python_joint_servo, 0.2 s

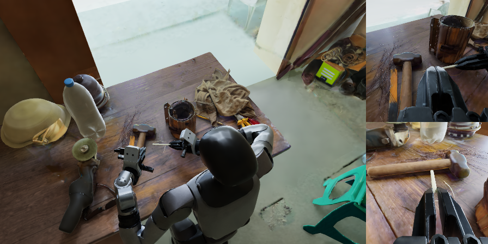R joints -52 -48 72 -27 65 8 -31, 273 42 82, 61 72 -33, 76 -64 0, 5. L joints 1 47 39 -44 -56 58 -34, 254 157 161, 72 -63 -29, -65 -76 2, 0. Camera -216 217 973, 52 -24 -82, -42 -91 0
right.servo_j([-0.914, -0.829, 1.254, -0.477, 1.136, 0.142, -0.535])
right.gripper.move(0.005)
left.servo_j([0.018, 0.820, 0.684, -0.760, -0.979, 1.017, -0.593])
left.gripper.move(0.000)

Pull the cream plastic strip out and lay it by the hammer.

right.servo_j([-0.870, -0.771, 1.287, -0.441, 1.057, 0.101, -0.541])
right.gripper.move(0.000)
left.servo_j([0.105, 0.837, 0.764, -0.745, -0.990, 0.959, -0.635])
